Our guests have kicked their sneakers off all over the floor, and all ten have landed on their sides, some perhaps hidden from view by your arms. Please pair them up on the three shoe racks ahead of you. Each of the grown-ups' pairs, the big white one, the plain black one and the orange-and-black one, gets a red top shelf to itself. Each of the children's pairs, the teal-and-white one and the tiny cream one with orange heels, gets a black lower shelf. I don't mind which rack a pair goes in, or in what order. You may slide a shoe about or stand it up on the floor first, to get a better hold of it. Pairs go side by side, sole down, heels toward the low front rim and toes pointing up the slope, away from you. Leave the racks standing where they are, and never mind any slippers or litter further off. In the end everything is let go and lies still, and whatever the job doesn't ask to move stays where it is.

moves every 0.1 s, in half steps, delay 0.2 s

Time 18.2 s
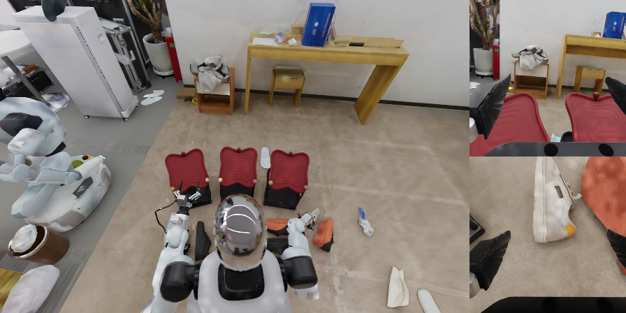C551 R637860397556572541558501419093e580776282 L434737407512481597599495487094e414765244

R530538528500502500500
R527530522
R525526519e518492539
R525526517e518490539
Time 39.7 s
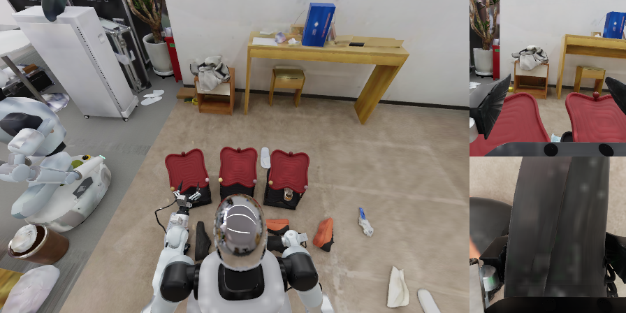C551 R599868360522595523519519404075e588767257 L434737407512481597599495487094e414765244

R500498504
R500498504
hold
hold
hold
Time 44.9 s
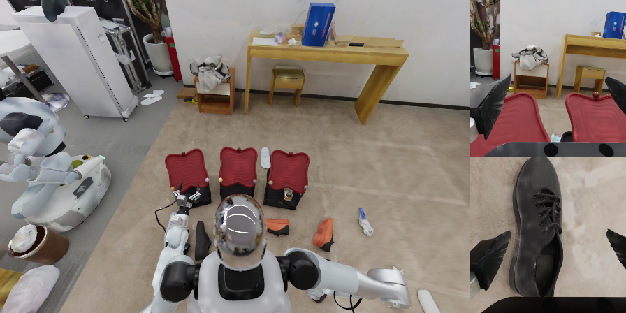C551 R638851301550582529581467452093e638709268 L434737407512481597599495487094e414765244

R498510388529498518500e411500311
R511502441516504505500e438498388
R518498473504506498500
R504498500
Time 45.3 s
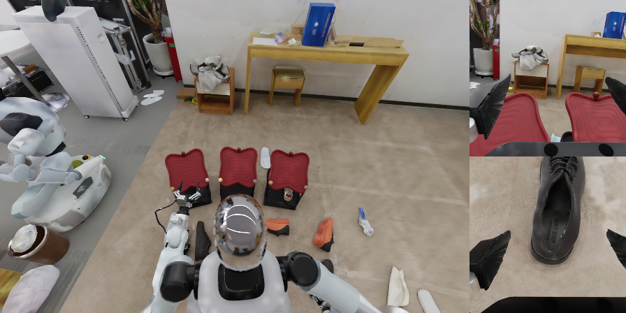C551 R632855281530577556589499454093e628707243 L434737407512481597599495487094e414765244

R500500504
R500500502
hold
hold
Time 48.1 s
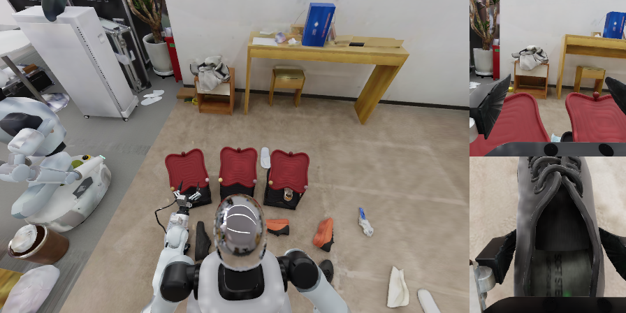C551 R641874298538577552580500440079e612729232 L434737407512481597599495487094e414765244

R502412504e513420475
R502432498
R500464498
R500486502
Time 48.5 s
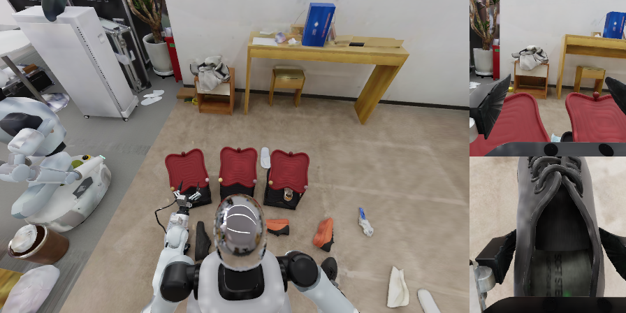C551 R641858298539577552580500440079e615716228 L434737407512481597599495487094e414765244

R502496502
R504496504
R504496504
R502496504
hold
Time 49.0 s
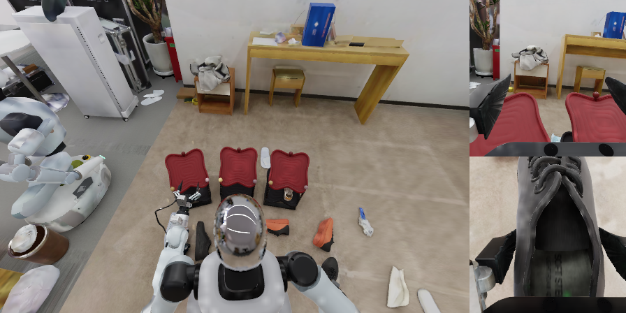C551 R641855298538577551580500440079e616712228 L434737407512481597599495487094e414765244

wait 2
R489490515502498500490
R474482529504496500490
R446464561506494498490
R427452580508492498490
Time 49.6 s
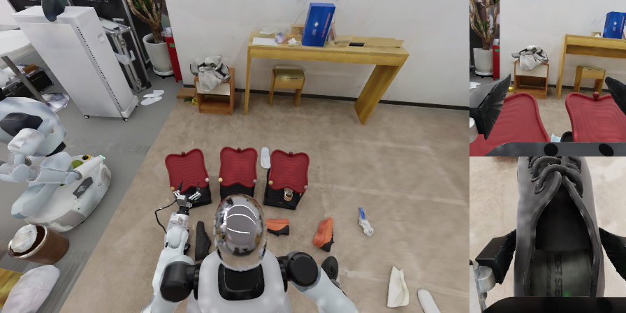C551 R640854300538576552581500441079e617711228 L434737407512481597599495487094e414765244

R404442599510490501490
R402440599508490500490
R398438604510488501490e494518500
R400436608512488501490e490530501
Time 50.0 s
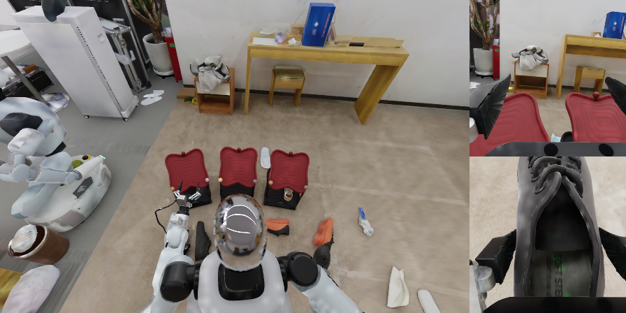C551 R627844315538573557583500445079e618711229 L434737407512481597599495487094e414765244

R402436605512492501490
R402436605510492501490
R400434608510490501490
R399432610512490499490
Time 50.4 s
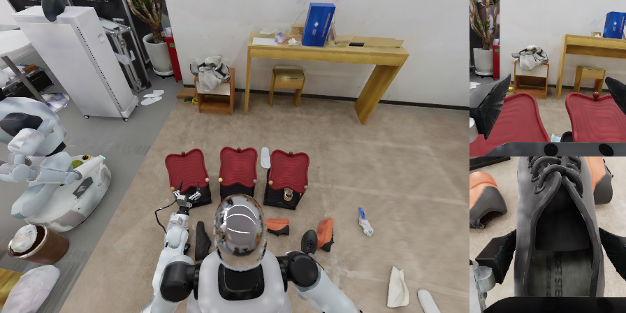C551 R609832334535569564587502451079e617717231 L434737407512481597599495487094e414765244

R399432610514490499490
R400432608512490501490
R402432609512490501490
R401428613514490501490e455600544
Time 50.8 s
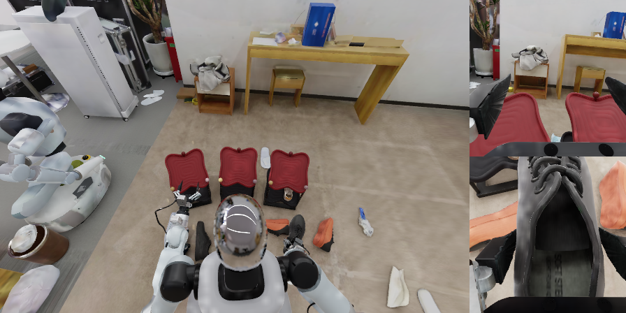C551 R591820354532564570590502457079e615730236 L434737407512481597599495487094e414765244

R399428612514490501490e447604553
R401426611514490501490
R401426611514490501490
R401424613514490501490
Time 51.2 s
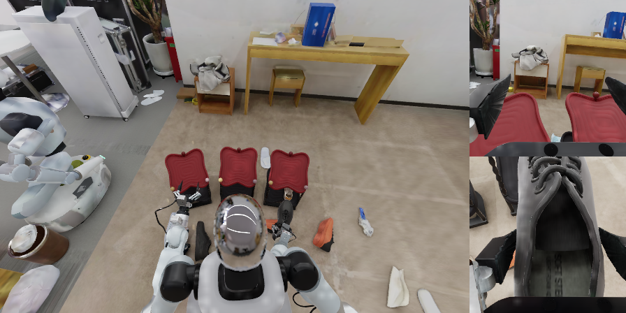C551 R573808373528560575593503464079e607748246 L434737407512481597599495487094e414765244

R401426613512490501490
R401426611512490499490
R401424611514490499490
R402424609512490499490
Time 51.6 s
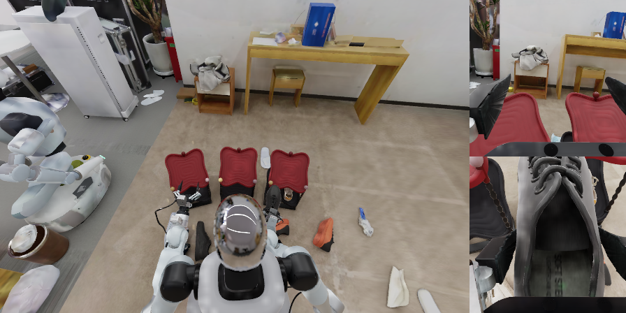C551 R555796393523554581595504470079e595765263 L434737407512481597599495487094e414765244

R404426607512490499490
R402426609512490501490e444522637
R405432611512490499490e456506644
R409430617512488497490
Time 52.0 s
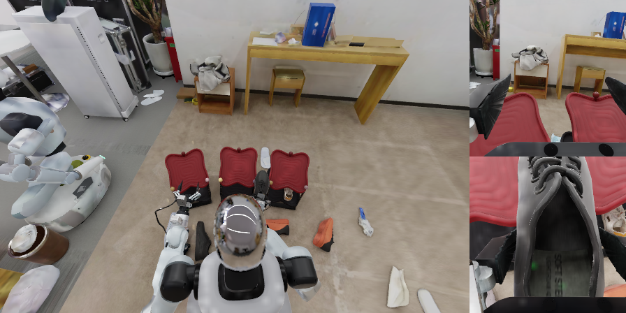C551 R537783413518549585597504477079e581775285 L434737407512481597599495487094e414765244

R425452624512488497490
R436470631512490497490e487468625
R469500626508494494490e512458613
R491512624508492494490
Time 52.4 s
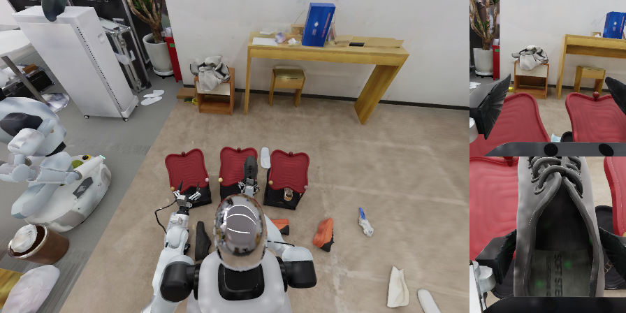C551 R521774436512542590599505484079e574774309 L434737407512481597599495487094e414765244

R508522605506496494490
R513524587504498496490
R506520566e505472548
R505518552e504474542
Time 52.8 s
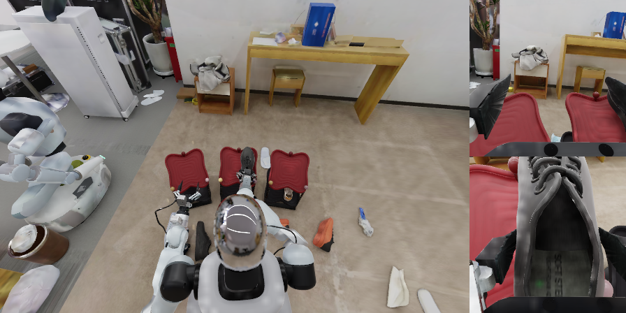C551 R519778457509538592599504489079e575768325 L434737407512481597599495487094e414765244

R502516534
R499520520
R496516508
R494508504
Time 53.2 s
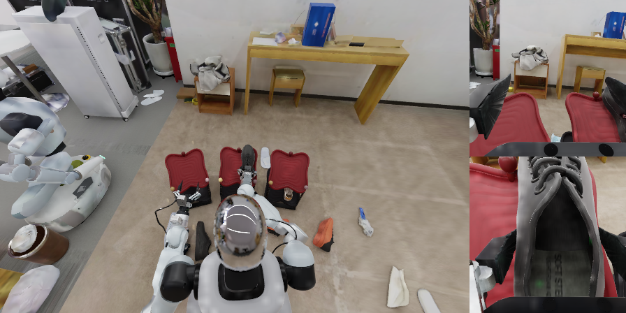C551 R520783466509538592599504489079e576765331 L434737407512481597599495487094e414765244

R494500502500500498516e505490512
R494498502500500498516e507488514
R496492504502498498514
R498500502500498500506
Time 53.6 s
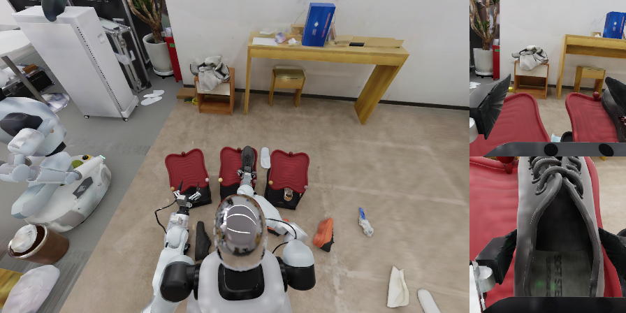C551 R520785467510538592599503488083e576764332 L434737407512481597599495487094e414765244

R496504500
R496502500
R496502500
R496502500
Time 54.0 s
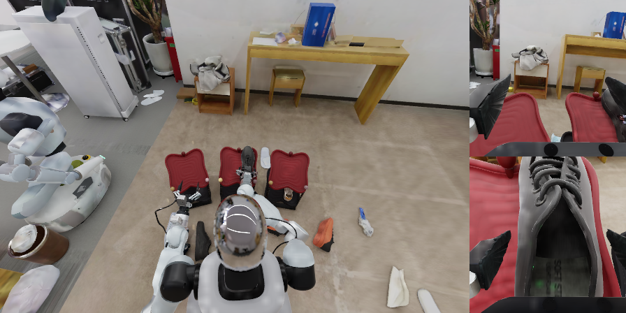C551 R520784467509537592599503489093e577763333 L434737407512481597599495487094e414765244

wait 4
R499496488
R497492476
R495484452
R494480434
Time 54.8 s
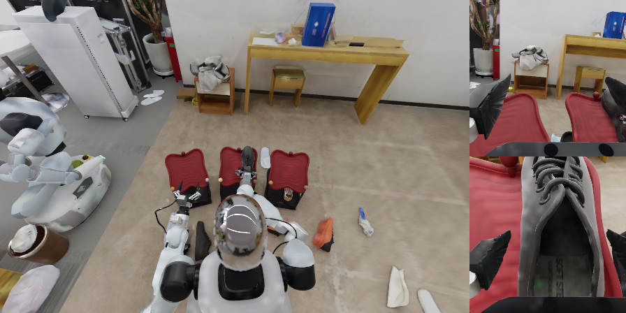C551 R519784466509538592599503489093e577763332 L434737407512481597599495487094e414765244

R489476415
R487474407500498498500
R494488395500488492500
R501500386501478488500
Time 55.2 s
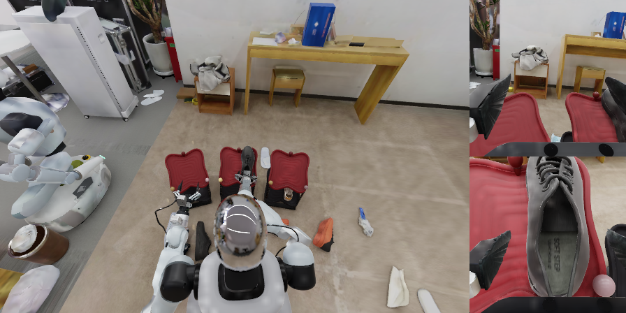C551 R518779453509538592599503489093e581765325 L434737407512481597599495487094e414765244

R531544388501464478500
R548574395500452470500
R580610406494446460500
R583618417492442457500
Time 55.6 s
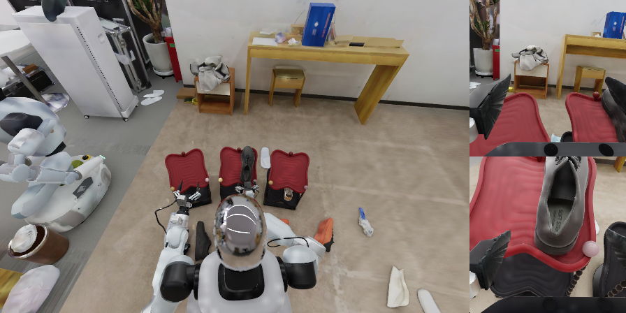C551 R518782432494536593599493509093e598762314 L434737407512481597599495487094e414765244

R592622425485444455500
R594624425479446455500
R594616431475448454500
R594616435471450454500
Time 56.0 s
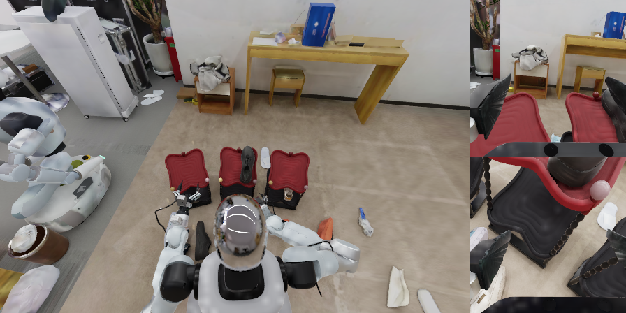C551 R530806414467549581581470551093e625740305 L434737407512481597599495487094e414765244

R592612437465452454500
R590612439461454454500
R581602447460460456500e490502535
R575596452458466458500e475520549
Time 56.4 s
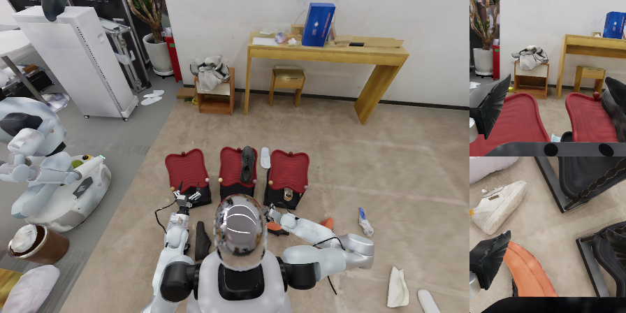C551 R546831398461577550544467584093e632726307 L434737407512481597599495487094e414765244

R546570467468476470500
R529546484481484481500
R514522495493492490500
R506506502
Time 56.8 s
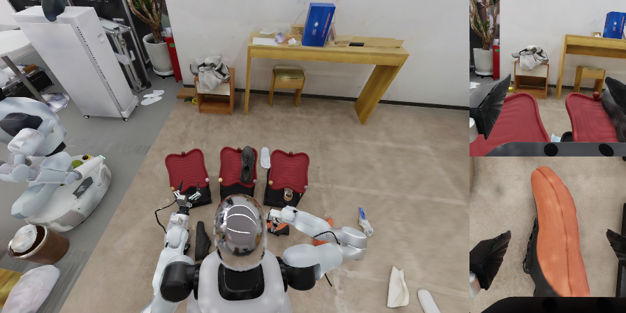C551 R559849387476595520517484597093e629728314 L434737407512481597599495487094e414765244

hold
hold
hold
hold
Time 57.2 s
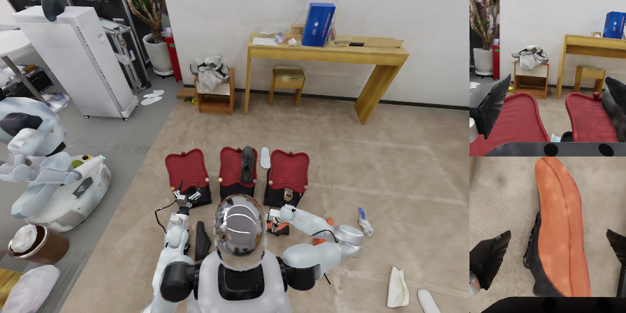C551 R560850387478596518514485598093e628729317 L434737407512481597599495487094e414765244

R498516504
R496532508
R491552512498500502500
R489562511
R491556510
R490546505
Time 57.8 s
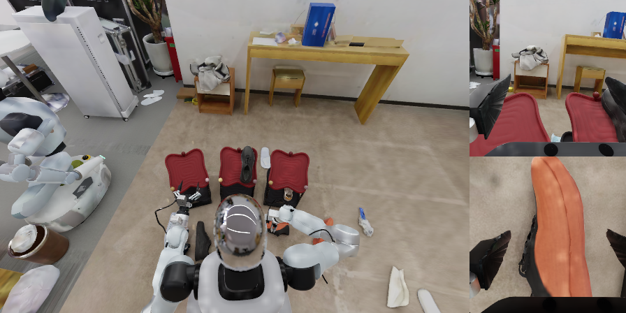C551 R559857389478596517514486598093e625733319 L434737407512481597599495487094e414765244

R492542506
R492542506
R492540504
R490540503
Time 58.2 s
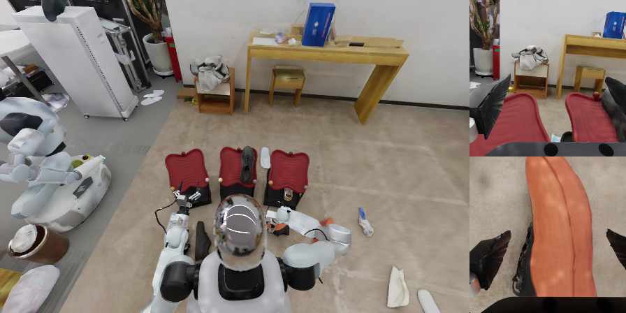C551 R558866391478596517514486598093e620738322 L434737407512481597599495487094e414765244

R490540503
R492540504
R492540506
R492540506
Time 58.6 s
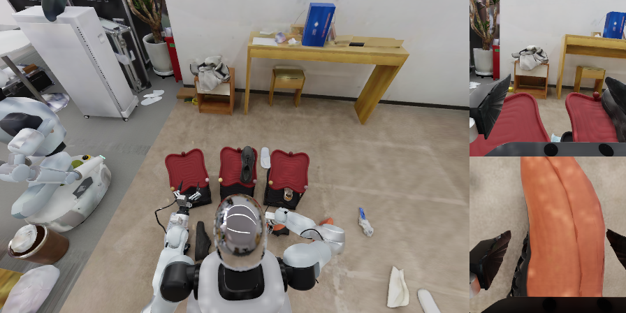C551 R556873392478596517514486598093e615743323 L434737407512481597599495487094e414765244

R492534504
R494526500
R498514500500500500460
R498504498500500500460
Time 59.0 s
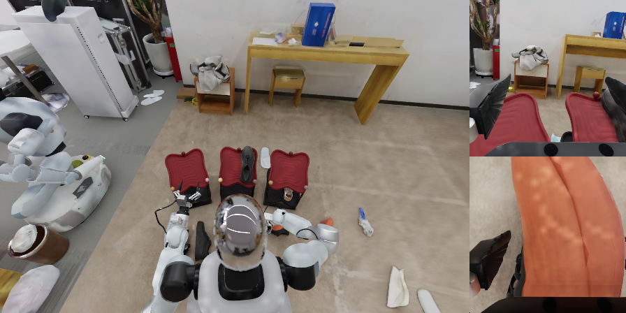C551 R554880393478596517514486598093e611747325 L434737407512481597599495487094e414765244

R500500500500500500460
R500500502500500500460
R500476500500500500460
R500450500500500500460
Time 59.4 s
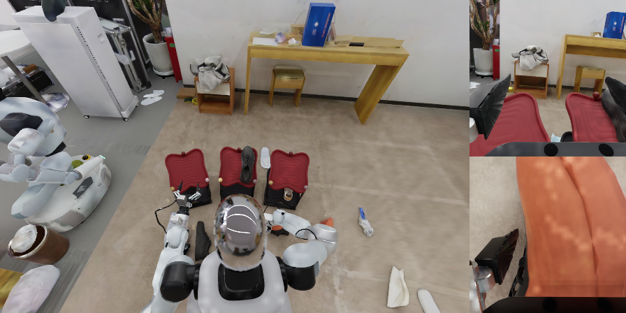C551 R554881393478596516514486598079e610747325 L434737407512481597599495487094e414765244

R500434504
R499428512
R497454510e521486487
R497478510e509498490
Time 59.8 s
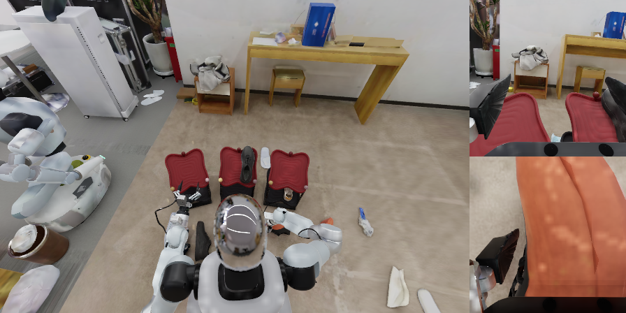C551 R555873392479596515514487598079e614744324 L434737407512481597599495487094e414765244

R498496502
hold
R498496504
R498496504
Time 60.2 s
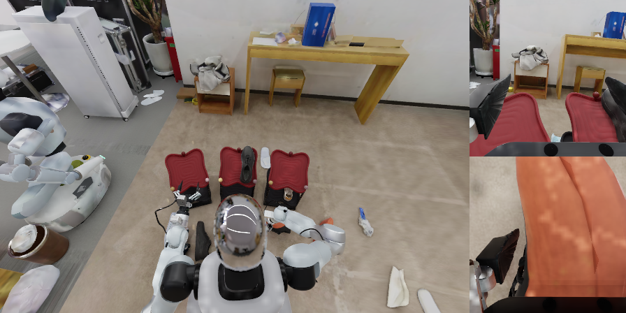C551 R554870392478596516514487598078e616742323 L434737407512481597599495487094e414765244

R500496504
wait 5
R500498494496508506490
R503498488489516509490
R509500477477532519490
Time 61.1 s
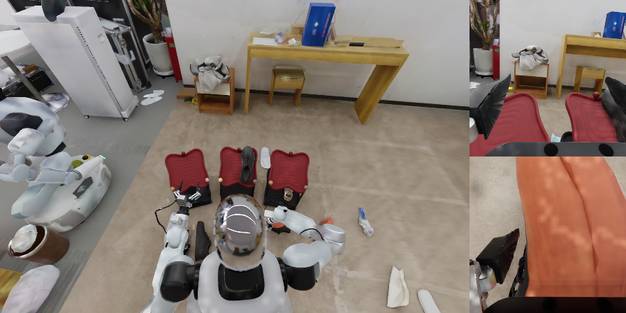C551 R554869393477596516515487598078e616742323 L434737407512481597599495487094e414765244

R514502469468544526490
R522502465464550528490
R524502461462552530490
R522502459462554530490
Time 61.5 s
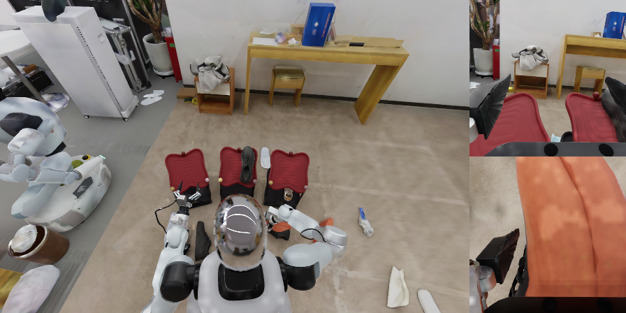C551 R554867388465593506538509592078e617743320 L434737407512481597599495487094e414765244

R522504459460554530490
R521504457460554532490
R518504459460554532490
R517504457460552532490
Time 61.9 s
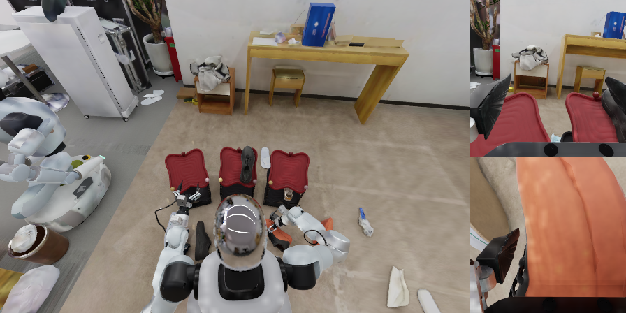C551 R556866381445583499563543565078e618745315 L434737407512481597599495487094e414765244

R515504455460552532490
R515508455460552532490
R515510455460552532490
R510520461467544524490e487520485
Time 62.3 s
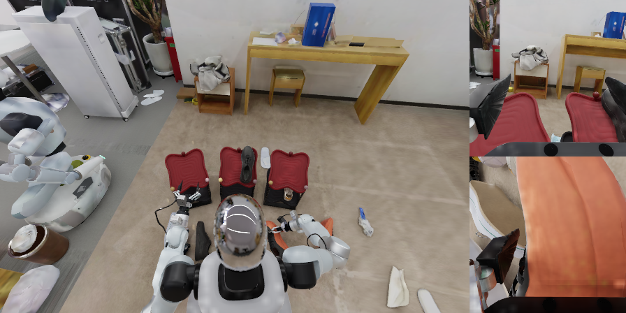C551 R559865374426568502566571524078e617749309 L434737407512481597599495487094e414765244

R508530466475534519490e482520497
R505540474483516511490
R501544484492506506490
R498534498
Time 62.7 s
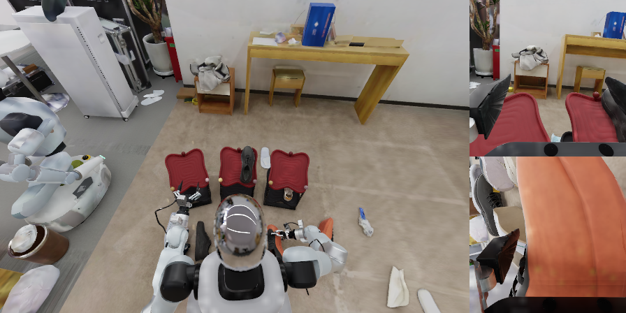C551 R561868368418556511555583491078e614753307 L434737407512481597599495487094e414765244

R496522500
R496510500498502500516
R494502498498502500516
R492494498500500502515
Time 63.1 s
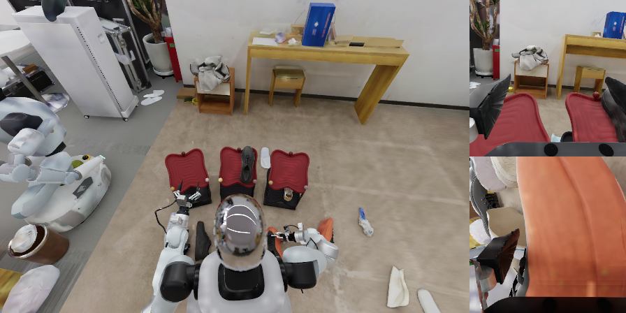C551 R561873368417555512554583489078e608757310 L434737407512481597599495487094e414765244

R494494496500500500506e514486505
R498498494e512488507
R499502490
R500504492
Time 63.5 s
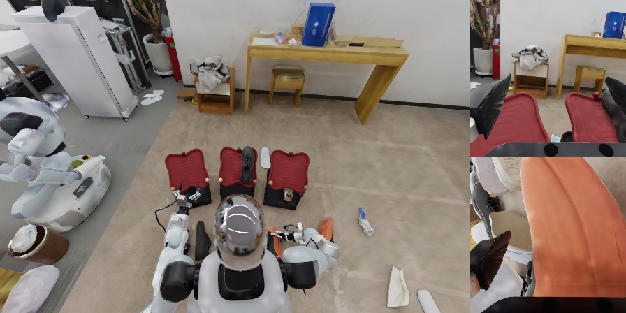C551 R560872369417555513554584488093e609756310 L434737407512481597599495487094e414765244

R500504494
R500504494
R498504494
R498502496
R498502496
R498502496
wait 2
R506496496500500502500
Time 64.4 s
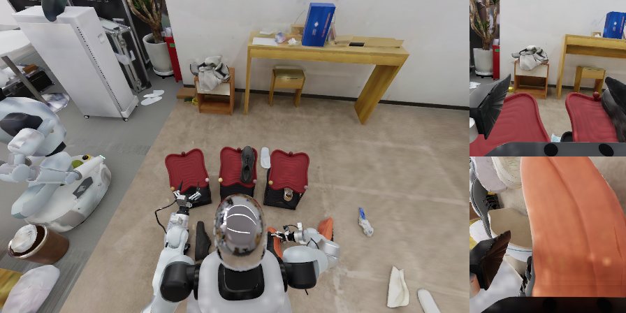C551 R560872368418555512554583488093e610755310 L434737407512481597599495487094e414765244

R514494495
R535486492
R552480493
R568474494e526472505
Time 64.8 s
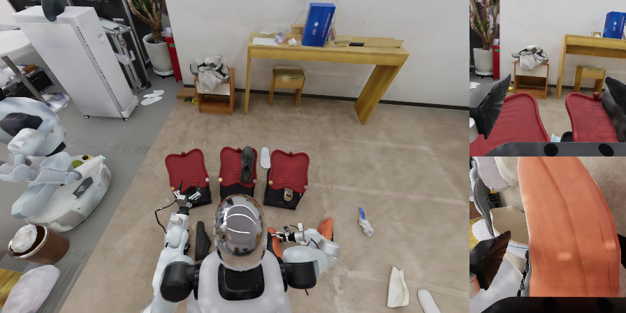C551 R561871367417554512553584488093e610755310 L434737407512481597599495487094e414765244

R569470492e530470506
R567448492503498488500
R561426491507500480500
R542406470518500463500
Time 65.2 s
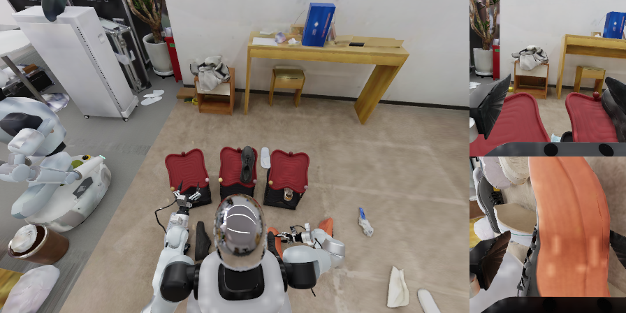C551 R572866365418556512554583488093e617748309 L434737407512481597599495487094e414765244

R527408445523500445500
R499430412528500431500e582304429
R486450423519500449500e548360461
R474464402519500447500e527392478
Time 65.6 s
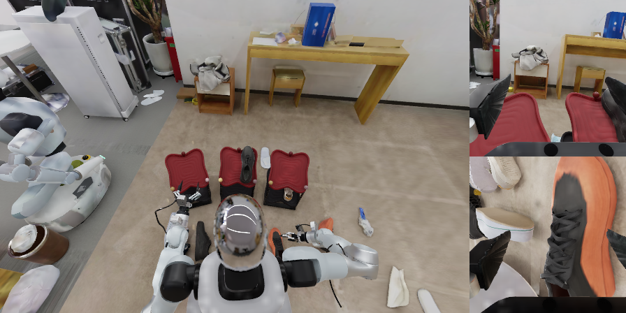C551 R582855362437575522576565496093e635725296 L434737407512481597599495487094e414765244

R480480429512500463500
R467490416512498461500
R493496455514500467500
R464496426512500467500
